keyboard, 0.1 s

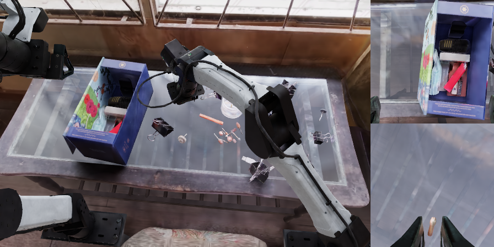R -43 713 503, -18 96 23, 91 8 40, 18. L -316 410 380, 5 88 47, 99 0 -10, 98. Camera 728, -4 87 50, 100 5 0

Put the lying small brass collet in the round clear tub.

R> x8
